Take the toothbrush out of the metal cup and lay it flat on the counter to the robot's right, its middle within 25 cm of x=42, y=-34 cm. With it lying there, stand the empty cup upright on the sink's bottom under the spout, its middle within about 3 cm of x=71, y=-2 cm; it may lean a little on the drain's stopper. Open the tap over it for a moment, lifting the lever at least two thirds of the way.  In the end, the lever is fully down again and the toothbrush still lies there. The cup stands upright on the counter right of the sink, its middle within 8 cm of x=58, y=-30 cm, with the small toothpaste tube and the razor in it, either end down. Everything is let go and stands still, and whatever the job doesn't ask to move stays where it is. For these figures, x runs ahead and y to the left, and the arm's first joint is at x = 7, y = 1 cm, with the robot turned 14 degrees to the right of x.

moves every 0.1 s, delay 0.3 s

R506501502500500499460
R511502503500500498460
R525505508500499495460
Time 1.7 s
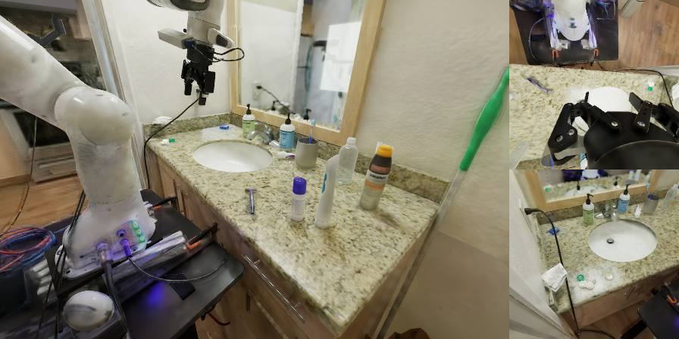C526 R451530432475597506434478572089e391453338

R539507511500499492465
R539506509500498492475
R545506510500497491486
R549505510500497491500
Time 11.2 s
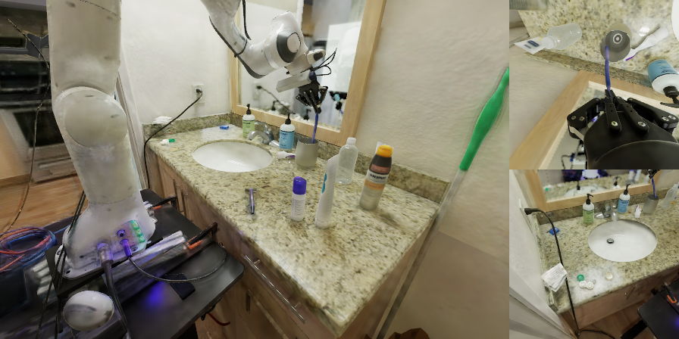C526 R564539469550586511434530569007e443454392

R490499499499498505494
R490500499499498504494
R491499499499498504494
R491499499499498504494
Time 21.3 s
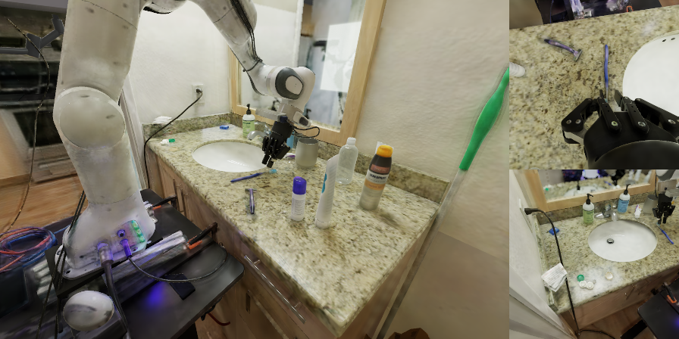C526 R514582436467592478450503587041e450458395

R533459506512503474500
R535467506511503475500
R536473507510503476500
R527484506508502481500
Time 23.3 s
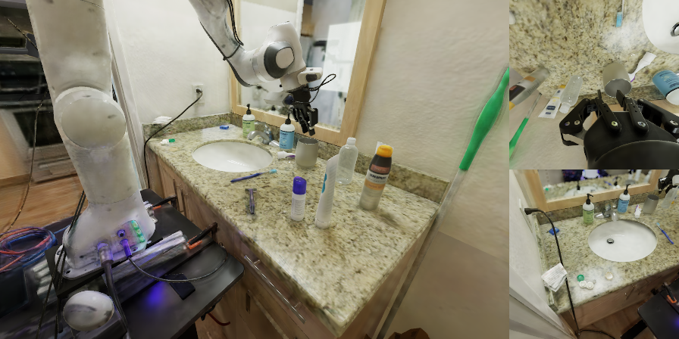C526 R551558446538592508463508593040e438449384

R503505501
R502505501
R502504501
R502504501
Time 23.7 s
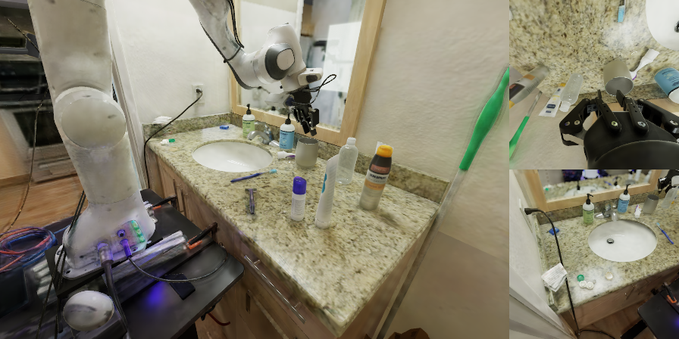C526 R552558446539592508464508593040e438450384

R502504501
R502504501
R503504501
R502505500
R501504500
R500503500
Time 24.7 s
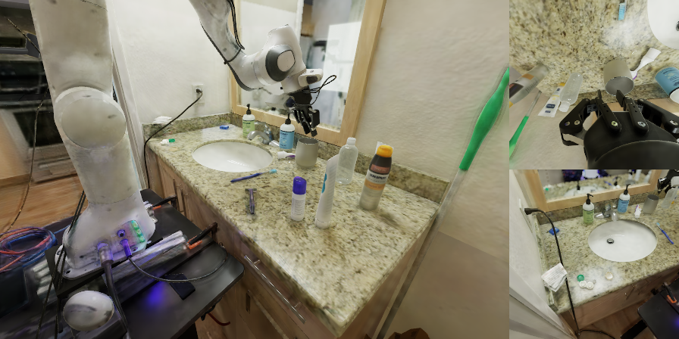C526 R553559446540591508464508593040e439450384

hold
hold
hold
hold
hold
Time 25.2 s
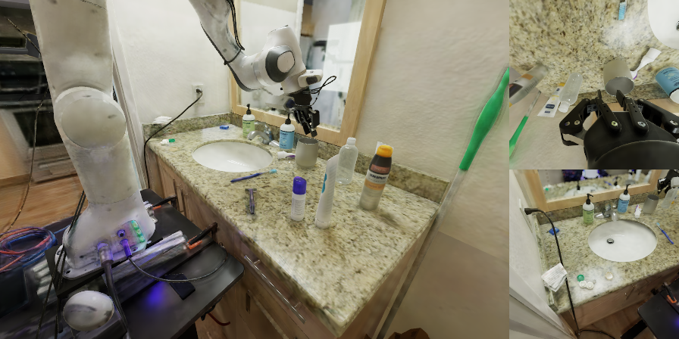C526 R553559446540591508463508593040e439450385

R501503500
R502506500
R505514501
R507520501
R509526502
R511530502
R512527503
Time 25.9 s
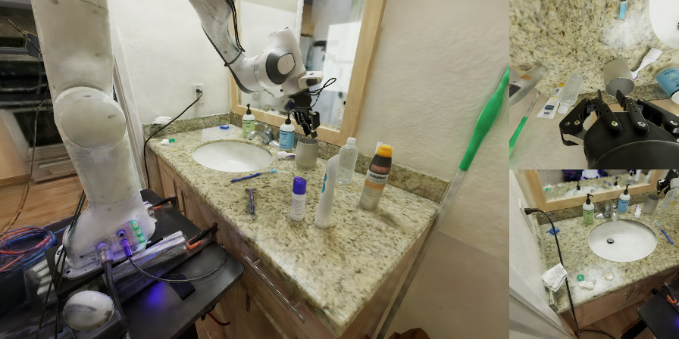C526 R553562446540591509463507593040e441451386

R512524503
R512516503
R511510502
R510504502500501500460
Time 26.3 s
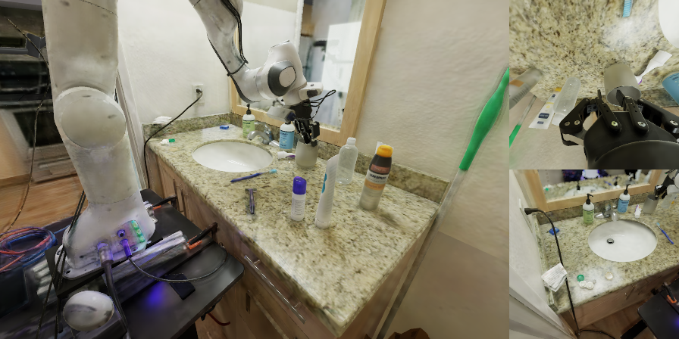C526 R555570446540591509463507593040e444453389

R508500502500501500460
R507498501501501500464
R506498501500500500475
R506499501500500500485
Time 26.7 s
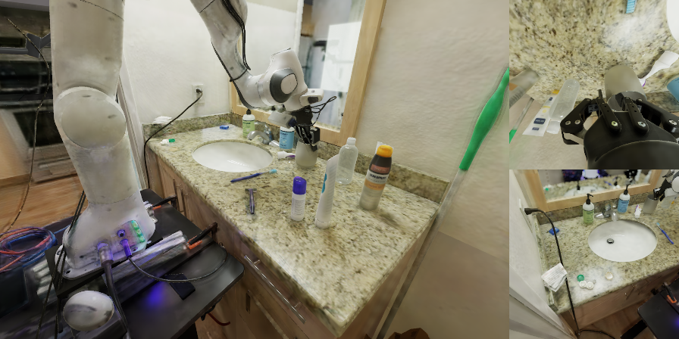C526 R556573447540591509463507593026e447455391

R505499500500500500494
R505499500500500500495
R505499500500500500495
R505499500
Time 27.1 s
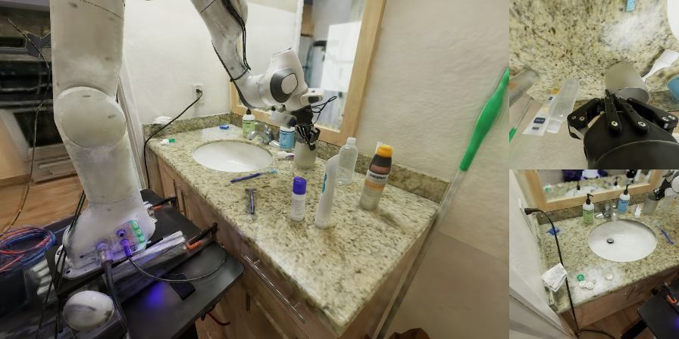C526 R556573447540591509463507593006e447455391

R505499500
R505499500
R505499500
R503496500
R501492501
R498484501
R497475500
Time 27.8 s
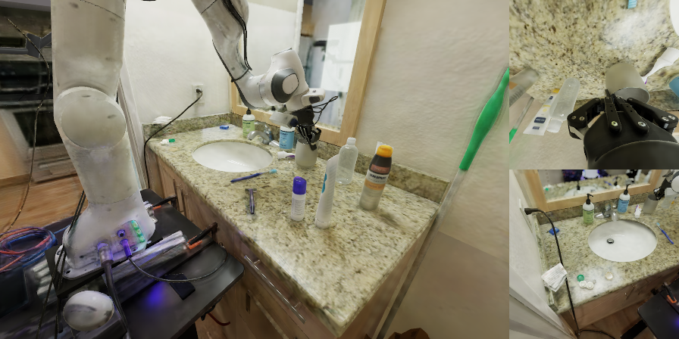C526 R558573447541591508464507593006e447455391

R494468498
R492464497
R490467496
R489473496
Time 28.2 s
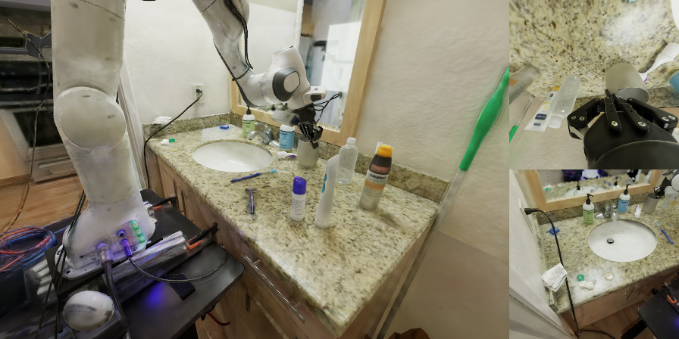C526 R559570447542590509464507593006e446455390

R489482497500499503495
R490489497500499503495
R490494498500499503495
R490496498500499503495
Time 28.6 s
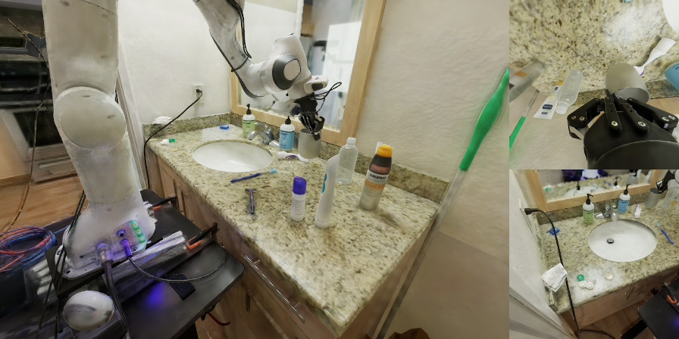C526 R559562447542590509465508593006e444453388

R490496499500499503495
R490496499500499503495
R490496499500499503495
R490496499500499503495
R490496499500499503495
R491495499
R493496498
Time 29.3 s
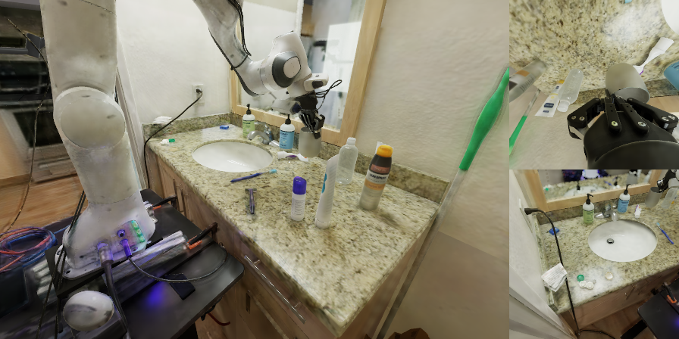C526 R559562447542590509465508593006e443452387

R495497498
R496500497
R496501498
R497501498
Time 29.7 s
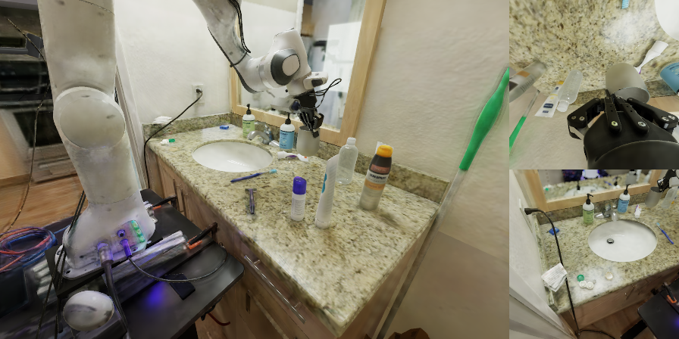C526 R557560447540591509464507593006e442452387

R497501499
R497500499
R497500498
R497500498
R497500498
R497500498
R497500499
R497500499
R498500499
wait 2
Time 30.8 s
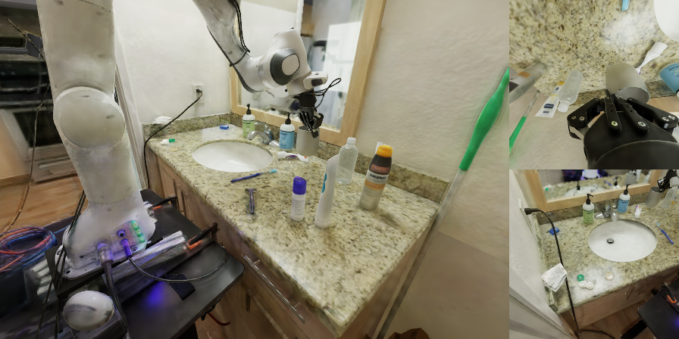C526 R557560446540591509464507593006e442452386

hold
R494501501
R489501502
R476501506501502500495
R464500509502504499495
R467499509502505499495
R462499510502505498495
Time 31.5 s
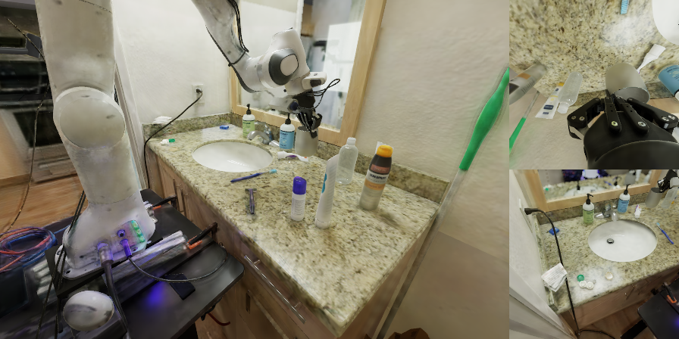C526 R554561447539592509463507593006e440451385

R460498510502506497495
R455499510502507497495
R465499508502505497495
R464499508503505497495
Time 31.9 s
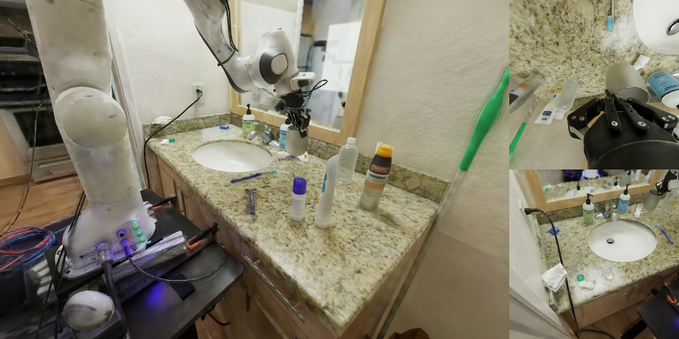C526 R544561449539592509467505594006e436449383

R462498509503506497495
R457499511503507497495
R466499510503505498495
R464498509503505498495
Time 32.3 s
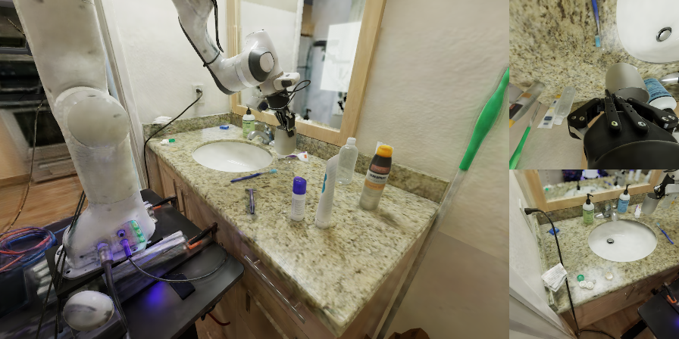C526 R533562451540591508471504596006e430447380

R462498508502506498495
R457498509502507497495
R466498508502505497495
R464499509502505497495
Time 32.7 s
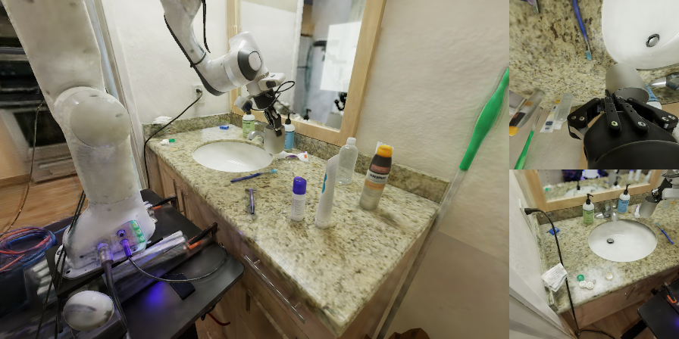C526 R522562454541591509475502597006e426446377

R463500509503506497495
R459501511503507497495
R458507516503507497495
R460513520503508497495
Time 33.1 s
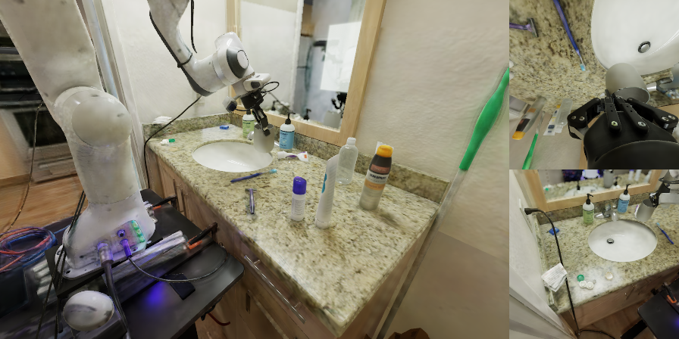C526 R509563457542590508479500598006e421445374

R467515519503507497495
R475522523503507498495
R481529526503507498495
R485535530503507498495
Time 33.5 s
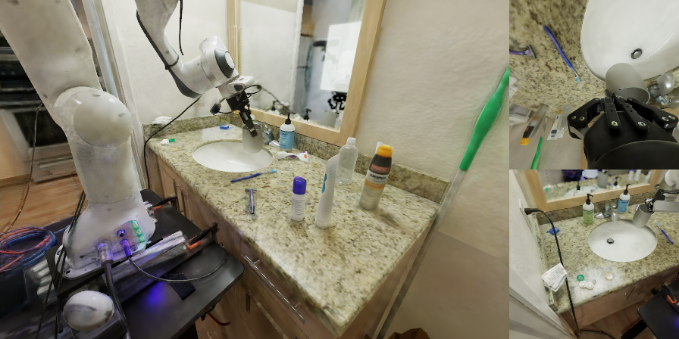C526 R498566461543590508485499599006e419445375

R487540534503507498495
R489542539504507498495
R490543542504506498495
R494533534504505499495
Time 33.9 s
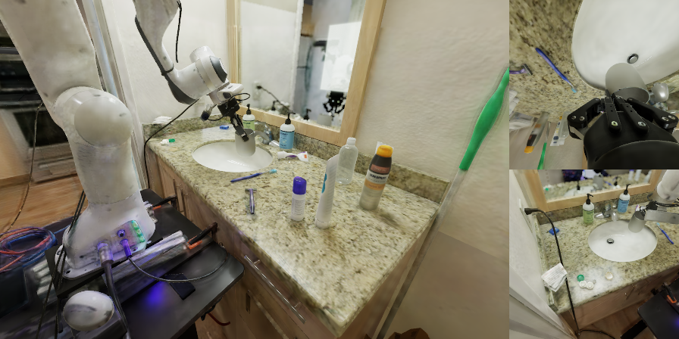C526 R491573465545589506490498600006e421446380

R498535534504505499495
R501536535504505498495
R501539536504506497495
R505544537504506498495
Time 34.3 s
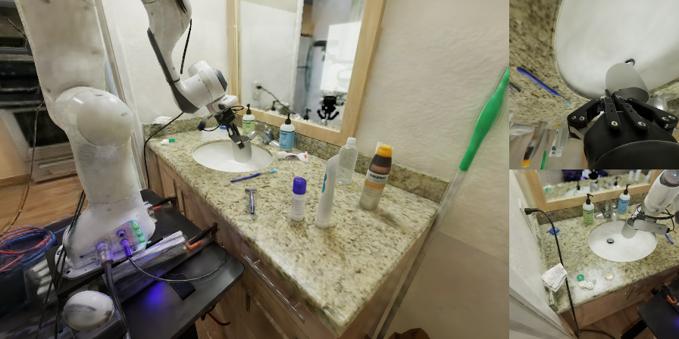C526 R487583472545589506495496600006e427448389

R511548537504506498495
R515546534503506498495
R518544529503505498495
R517540525503504498495
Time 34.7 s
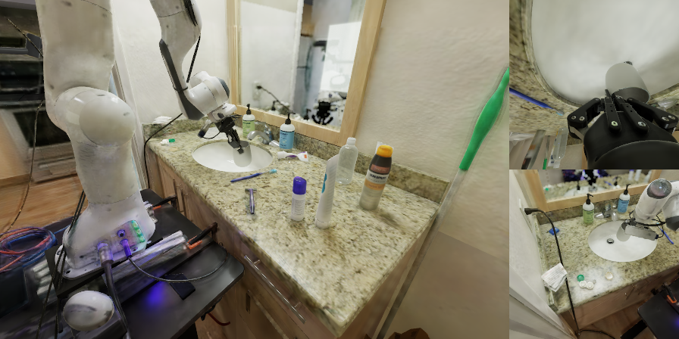C526 R487593479546589506500493600006e434453399

R515535522503503497495
R513529519503502497495
R509522517503501498495
R506520514502501498495
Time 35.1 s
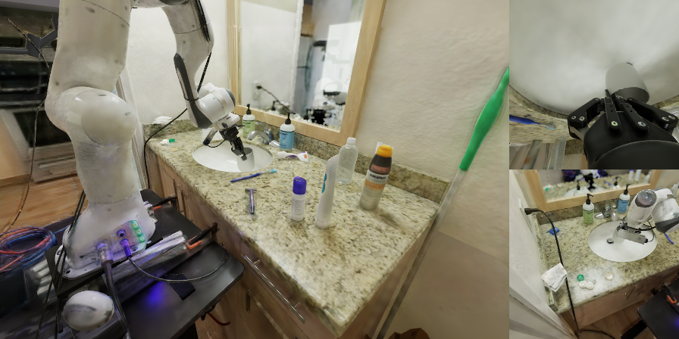C526 R491603484546589504505492600006e440459407

R504518512502500498495
R503518511502500498495
R503518510502500498495
R503517510503500498495
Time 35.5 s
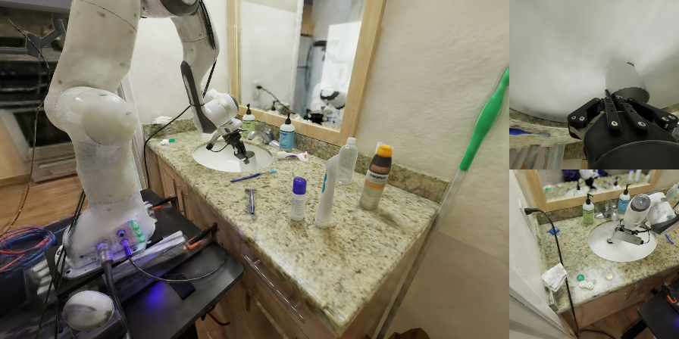C526 R493607486547588504507492599006e442463411

R502516509503500498495
R501516509503500498495
R500514509
R500512509
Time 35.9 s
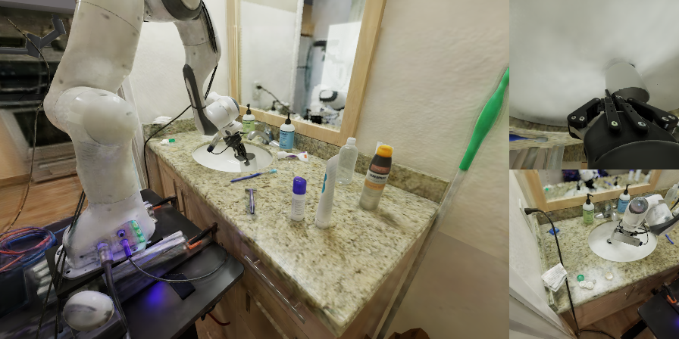C526 R493610486547588504507492599006e443465413

R500510509
R501508508
R500508507
R499506505
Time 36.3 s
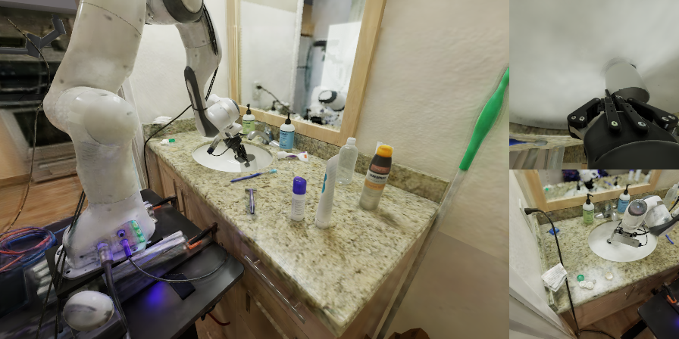C526 R493611486548588504507492599006e443466414

R499504504
R499503503
R499502503
R499502503
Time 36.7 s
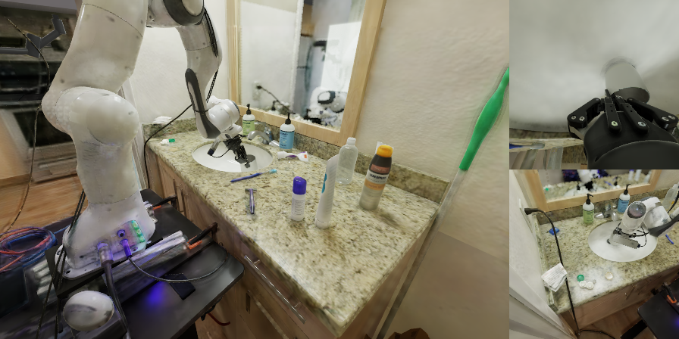C526 R493613488549587505507491599006e443467416

R499502503
R499502502
R499502502
R499502502
R499502502
R499502502
R499502501
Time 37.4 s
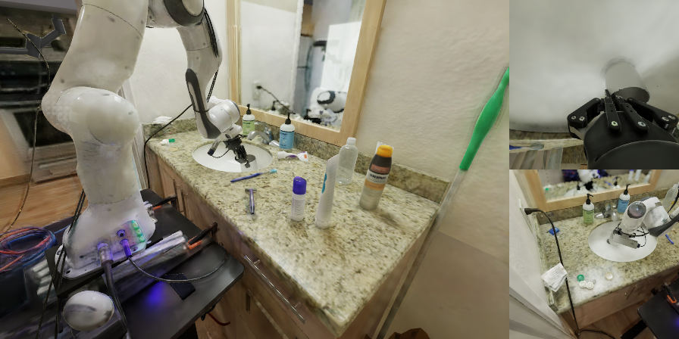C526 R493613488549587505507490599006e443467416

R499502501
R499502501
hold
hold
hold
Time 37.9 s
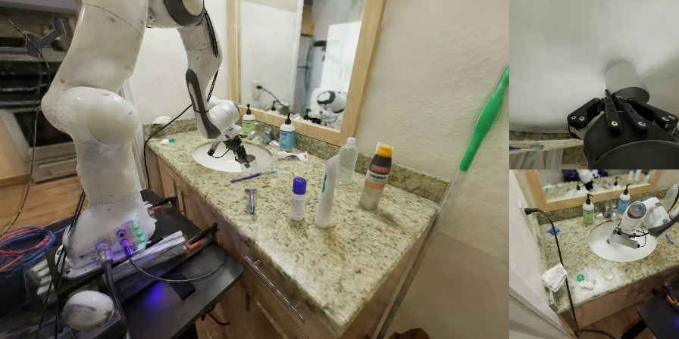C526 R493613488549587506507490599006e443467416

hold
hold
R500501500499499501535
R500501500499499501535
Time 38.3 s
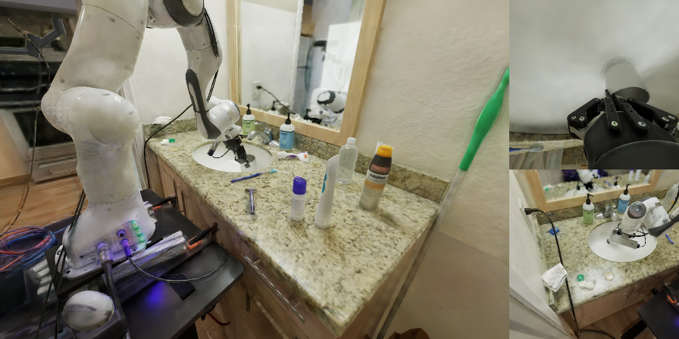C526 R493613488549587506507489599006e443467416

R500501500499499501531
R500501499499500501522
R500501498499500501512
R500501498
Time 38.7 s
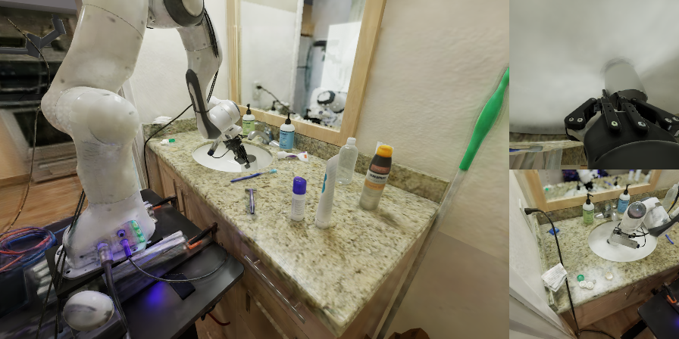C526 R493613489549587506507489599028e443467416

R500501498
R500501498
R500501498
R500500498
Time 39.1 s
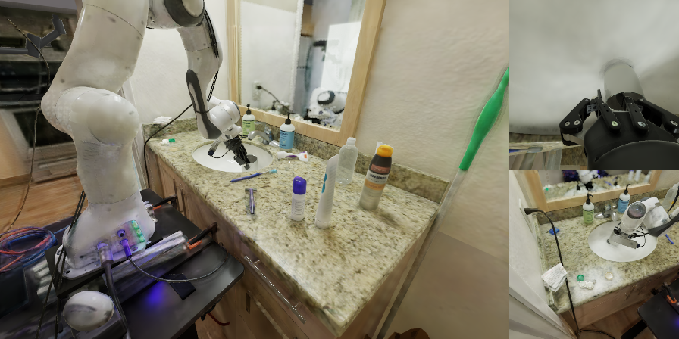C526 R493613489548587506506489599040e443468416

R500500498
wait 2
R498497498
R497494498
R493484497
R490475497
R484459498499496500500
R480447497499493499500
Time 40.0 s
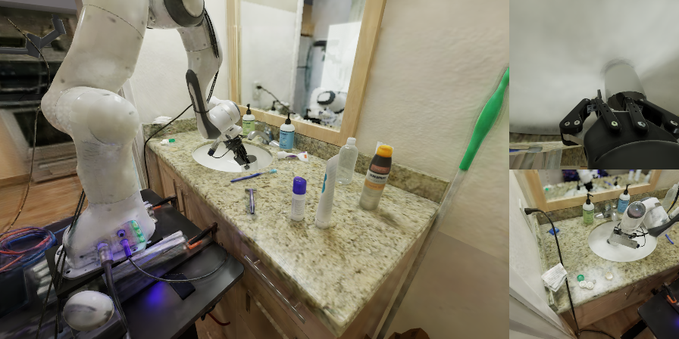C526 R493613489548588506507490599040e443467416

R478435498497487499500
R477427499496483499500
R482423501495478500515
R487421503494476500515
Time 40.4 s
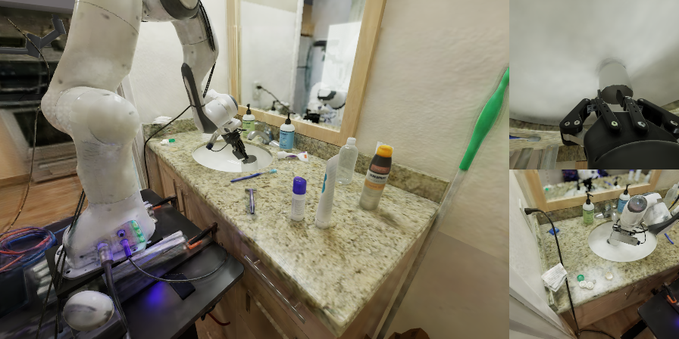C526 R490603492547588509500489599040e439462411

R498424506494474500512
R506427510494473500500
R517438515494473500500
R526448522494472500500
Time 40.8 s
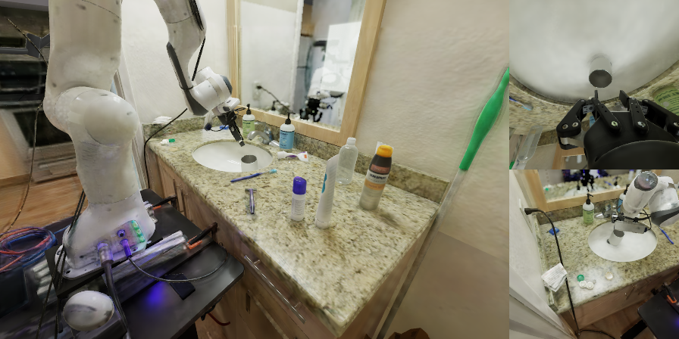C526 R486581498543589517477493597056e433454401

R532467526495475500500
R535483529495477500500
R526496524496484500500
R521510523497488501500
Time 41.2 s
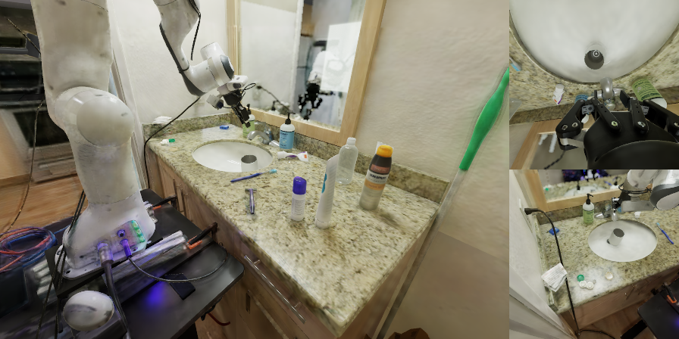C526 R493562504537590524452497588056e431451395

R517518522498491501500
R513521519498494501500
R510522516499496501500
R506518512
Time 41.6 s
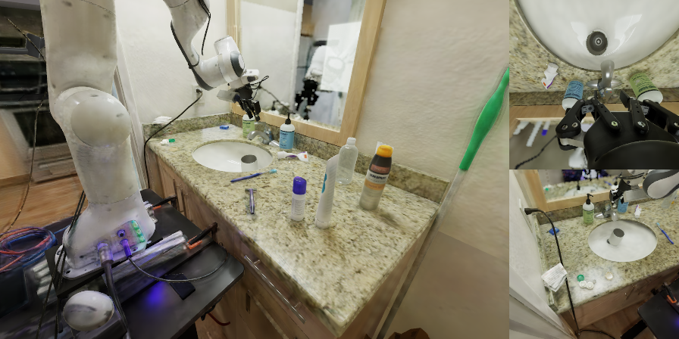C526 R502562510535590526440500580056e436453398

R504513508
R503507505499499500460
R502502503499500499460
R502500501499500499460
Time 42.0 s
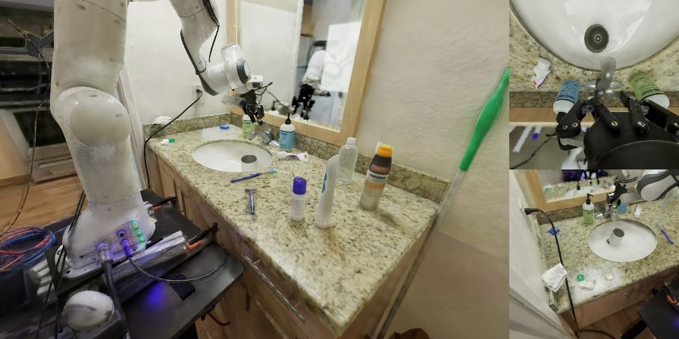C526 R504568513532591527438499578056e440457402

R501500500499500499460
R500500500499500499469
R499500501499500499472
R499501501499500499472
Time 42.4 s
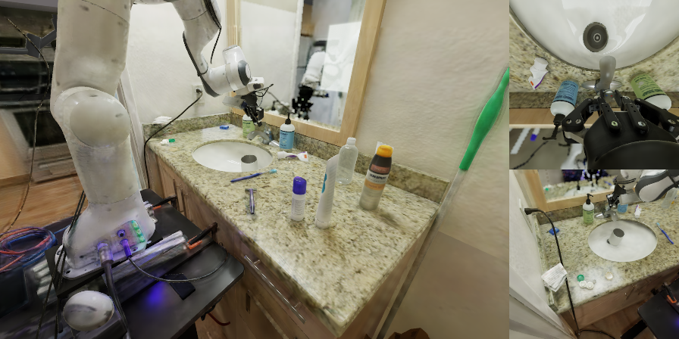C526 R505568514532591527438499578028e441457403

R499501501499500499472
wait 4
R501498502
R502495503
R507489507
R511483510
R515478514
R520474517
R522474519
R524476521
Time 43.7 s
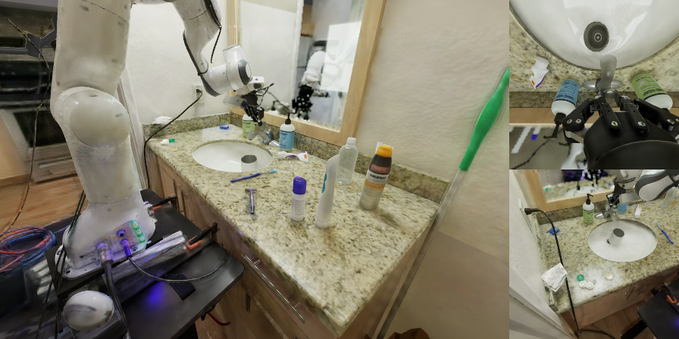C526 R506567514533591526438500578028e441458403

R521481519
R519486517
R516490514
R513493513
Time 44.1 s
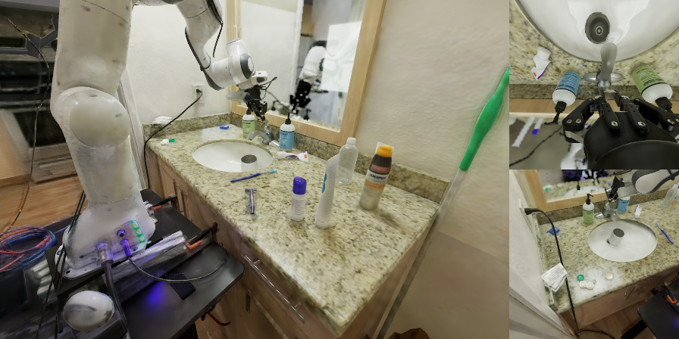C526 R510561518534591525438501578028e442458404

R512494511
R509496509
R507498508
R506499507
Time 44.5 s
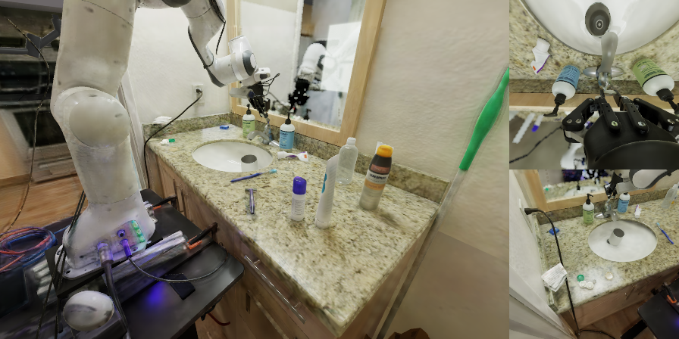C526 R513559520534590526438502578028e443459405

R505499506
R504500505
R504500505
R503500505
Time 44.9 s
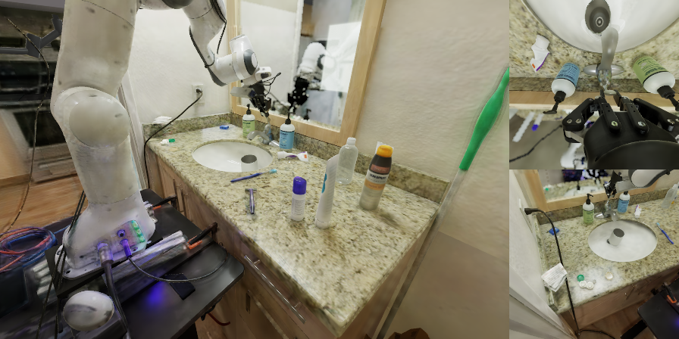C526 R514558521534590526437501578028e443460405

R503500505
R501502503
R498504500
R492507496
R487511492
R482516488
R477521484
R473526481
R470531478
R471532479499501503490
